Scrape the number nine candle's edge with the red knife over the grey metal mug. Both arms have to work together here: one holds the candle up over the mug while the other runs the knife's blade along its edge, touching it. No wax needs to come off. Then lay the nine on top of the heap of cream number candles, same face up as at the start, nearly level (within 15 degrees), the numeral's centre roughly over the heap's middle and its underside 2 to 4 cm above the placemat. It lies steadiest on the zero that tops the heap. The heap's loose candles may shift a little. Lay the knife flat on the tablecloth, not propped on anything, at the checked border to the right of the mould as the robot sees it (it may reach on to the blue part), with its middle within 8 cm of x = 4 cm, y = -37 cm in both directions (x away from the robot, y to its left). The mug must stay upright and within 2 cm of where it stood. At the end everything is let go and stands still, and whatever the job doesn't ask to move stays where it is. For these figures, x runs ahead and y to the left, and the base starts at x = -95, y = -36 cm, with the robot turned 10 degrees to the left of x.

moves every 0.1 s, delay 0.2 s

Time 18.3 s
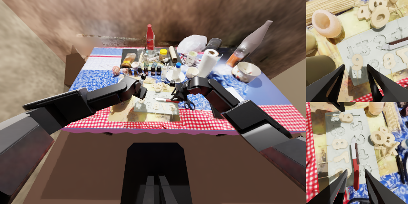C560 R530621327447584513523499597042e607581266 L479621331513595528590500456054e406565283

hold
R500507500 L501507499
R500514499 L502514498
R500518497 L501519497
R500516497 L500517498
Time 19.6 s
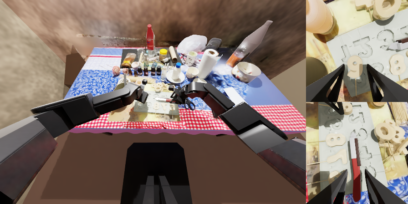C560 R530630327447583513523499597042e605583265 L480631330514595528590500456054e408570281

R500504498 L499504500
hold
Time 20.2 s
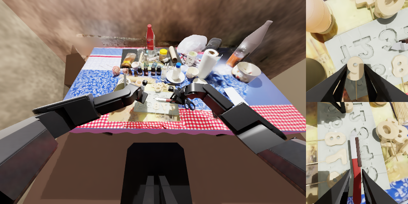C560 R529632327446583513522499598024e605583265 L480632330514595528590500456039e409570281

R500500500500500500480 L499499501501500500463
R501500500500500500480 L499500501500500500463
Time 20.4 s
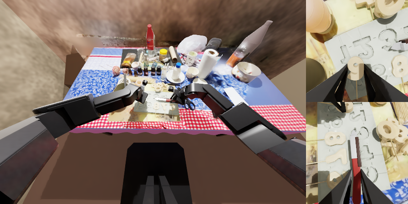C560 R529632327446583513522499598021e605583265 L480632330514595528590500456038e409570281

hold
hold
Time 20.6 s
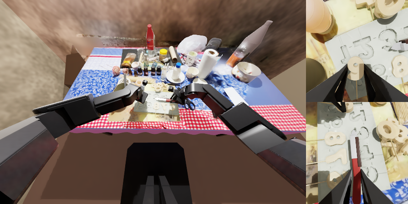C560 R529632327446583513522499598021e605583265 L480632330513595528590500456038e409570281

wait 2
R500488500 L499488500
R499476501 L499477500
R490458506506499503490 L496460502500502495490
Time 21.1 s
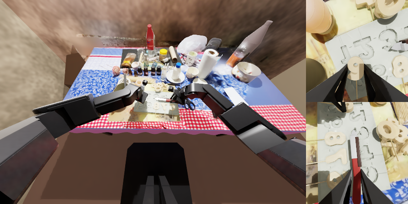C560 R529632327447584512522500598021e605583265 L480632330513595527590500456038e409570281

R482443511511498506490 L491445506500504491490
R472435515514497508490 L478438511501504490490
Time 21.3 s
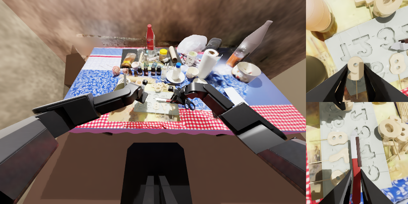C560 R529630325448585511522501598021e605583265 L481629329515596524589498455038e408569281

R467435518516497508490 L477438511500505488490
R462450517515497508490 L477452510500504488490
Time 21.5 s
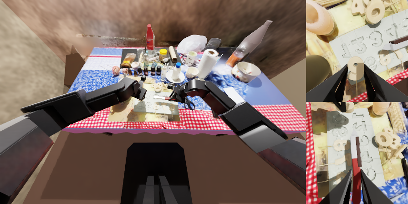C560 R526621326445582514521497598021e605583265 L479620329522595521588490453038e403565280

R457462515514497509490 L474465511501503490490
R460472514511498508490 L473474508499503490490
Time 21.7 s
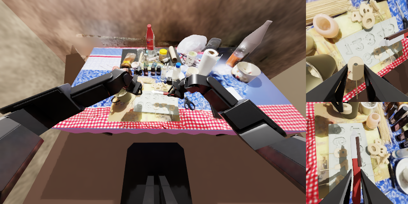C560 R518610330441577522519487597021e603583268 L475607331534592518583479449038e395559277

R476478510508499505490 L479483509500501495490
R475481512508499505490 L474491512500499496490
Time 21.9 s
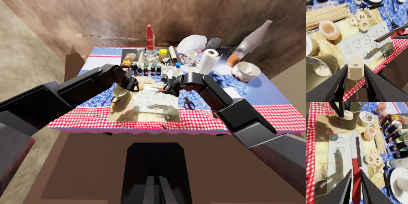C560 R513608331438574525519484597021e600584270 L473604330541590515579473446038e392557275

R470486515510499505490 L475492509498503492490
R459486515510498507490 L464493512498501491490
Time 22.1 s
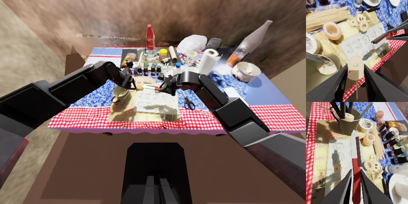C560 R508606333436572527519480596021e596585271 L470601331545588513577469445038e389555273

R472489511506499505490 L468497513499498496490
R476493510505499504490 L471502509498499496490
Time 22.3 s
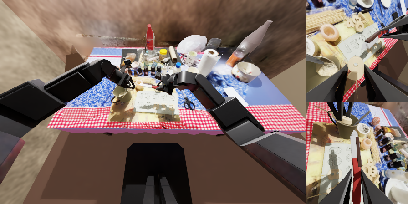C560 R502604335433567532519474595021e593586272 L467599332552585509572462441038e387554271

R474493514507499504490 L476502505497503493490
R470493513507499504490 L469503508496500494490
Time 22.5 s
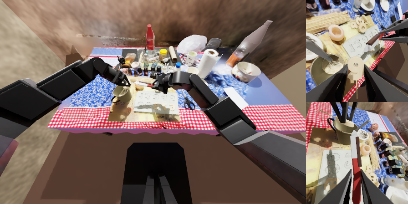C560 R497604337431564534519471594021e588587274 L462598334556582509570459441038e385552269

R472491510506498504490 L469503509497498496490
R484493507504499503490 L478503506499498498490
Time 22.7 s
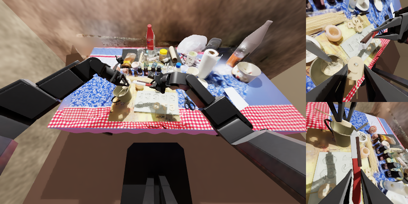C560 R492604339429561536520468593021e586588275 L460598334561579505564454439038e385552269

R489494509504500502490 L483502503498499498490
R488493508504500502490 L484501502498500497490
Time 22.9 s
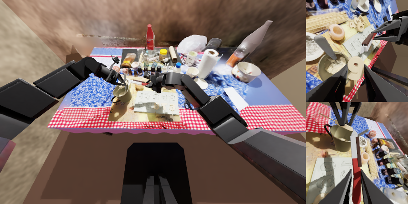C560 R488604340427558537519466592021e583588276 L455598336564577504563451440038e384552268

R486492507503500502490 L483501504499500497490
R487490506503499502490 L484501504
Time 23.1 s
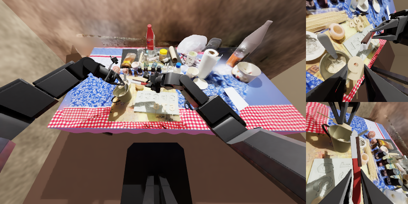C560 R486604341427557538520464591021e581588276 L454598336566575502561448440038e384552268

R490491507504499502490 L486502503498499499490
R491492507504500502490 L488500502498500498490
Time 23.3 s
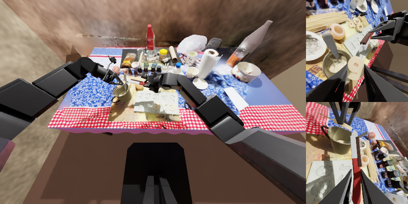C560 R484604341426556538520464591021e580588277 L452598336567574501559447439038e384552268

R490492506503500502490 L488500503499499498490
R489492505503499502490 L490499504500499498490e498492502
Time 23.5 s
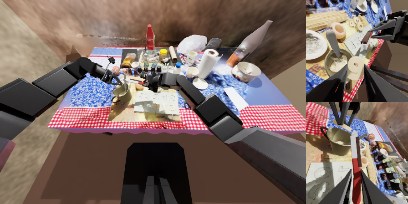C560 R483604342426555539520462590021e579588277 L450599336568573499558445440038e384552268

R492492505 L493499502e498492502
R496491505 L491501501
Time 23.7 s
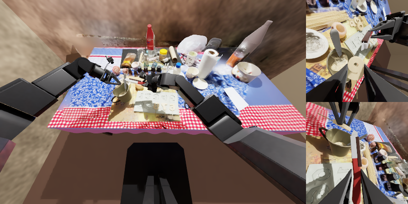C560 R481604342425553539520462590021e578588278 L449599337570571499556443440038e384551268

R498491505 L492497502
R498491505 L493496503
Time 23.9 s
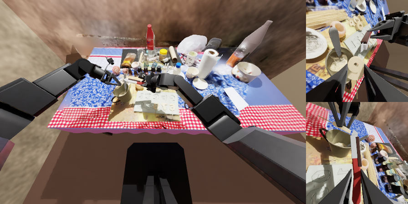C560 R480604342425553539520461590021e577588278 L449600336571571498556442441038e384551268

R498491505 L493496503
R498491505 L493496503
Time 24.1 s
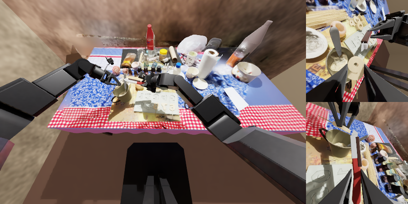C560 R480604342425553539520461590021e577588278 L449600336571571498556442441038e384551268

R498493503 L495497502
R498496501 L498498501
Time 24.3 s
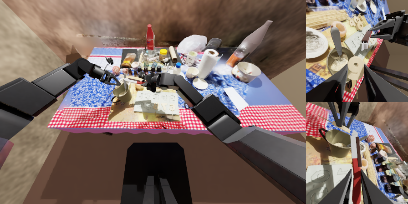C560 R480603343425553539520461590021e577588278 L448600337570571498556443441038e384550268

R499497500
R499498500
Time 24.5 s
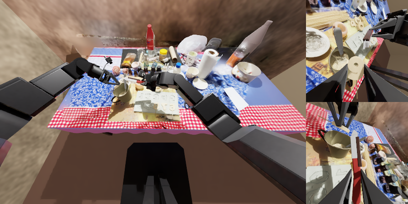C560 R480603343425552540520460590021e577588279 L447599337570571499557443441038e383550268

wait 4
R496505498
R491510496
R487512493
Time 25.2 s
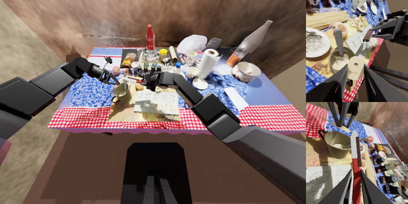C560 R480602344425552540520460589021e577588279 L447599337570571499557443441038e383550268

R486515491
R490516493
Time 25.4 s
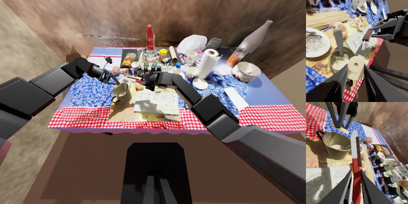C560 R478602344424551541521458589021e576588279 L447599337570571499557443441038e383550268

R493515496
R494514499
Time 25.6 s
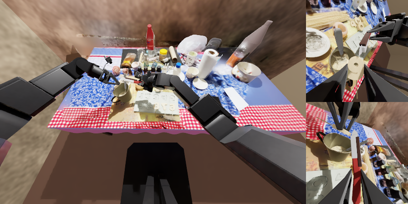C560 R475604343424551541520458589021e574589279 L447599337570571499557443441038e383550268

R494513500
R495512499
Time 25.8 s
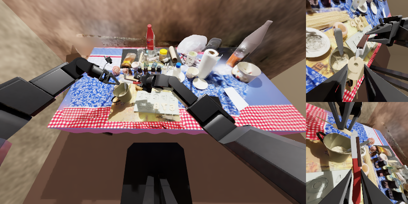C560 R474605343424551541520459589021e573589279 L447599337570571499557443441038e383550268

R496509498
R501504497
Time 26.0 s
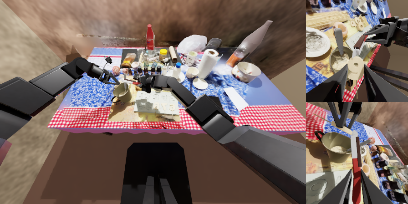C560 R473606343424551541521459589021e572589279 L447599337570571499557443441038e383550268

R505499497
R507497495
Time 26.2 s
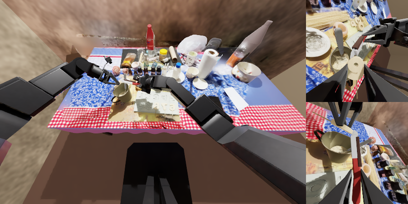C560 R473607343425551541521460589021e571589279 L447599337570571499557443441038e383550268

R507495492
R507495490
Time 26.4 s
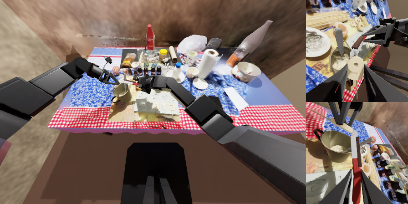C560 R473608343425552541520459589021e571589279 L447599337570571499557443441038e383550268

R506496488
R504497487
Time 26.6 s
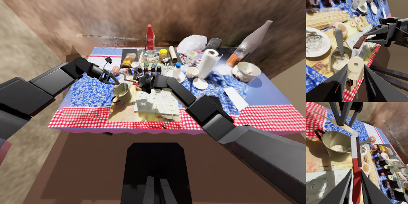C560 R474606343426553541520459589021e572589279 L447599337570571499557443441038e383550268

R503498486
R502501493
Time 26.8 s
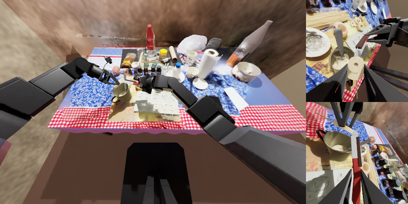C560 R475605342426553542520459589021e573589278 L447599337570571499557443441038e383550268

R501503500
R499507502
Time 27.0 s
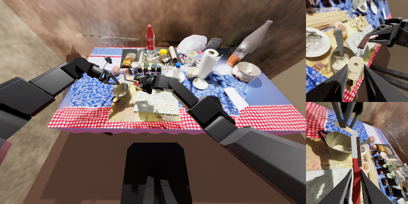C560 R475605341426552542521458589021e574590278 L447599337570571499557443441038e383550268

R496509503
R494510503
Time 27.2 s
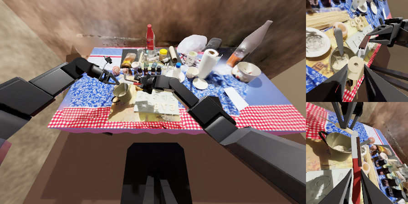C560 R475605341425551541520459589021e574590278 L447599337570571499557443441038e383550268

R492508503
R492508501
